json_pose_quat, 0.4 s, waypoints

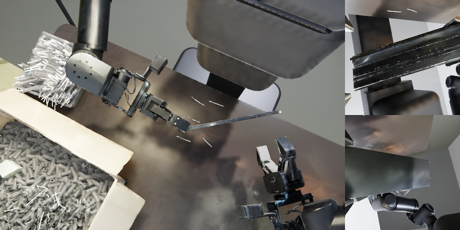R 145 -44 141, 8 99 -8, 23 6 97, 76. L 90 161 150, -78 -62 -3, -16 15 98, 85. Camera 305 -7 849, -24 -11 -96, -44 90 0
{"right": {"position": [0.145, -0.044, 0.141], "rotation": [0.051, -0.112, -0.725, -0.677], "gripper": 0.076}, "left": {"position": [0.090, 0.161, 0.150], "rotation": [0.656, 0.608, -0.381, -0.234], "gripper": 0.085}}

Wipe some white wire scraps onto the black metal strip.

{"right": {"position": [0.109, -0.080, 0.128], "rotation": [0.088, -0.197, -0.734, -0.644], "gripper": 0.034}, "left": {"position": [0.101, 0.140, 0.136], "rotation": [0.644, 0.566, -0.469, -0.212], "gripper": 0.072}}
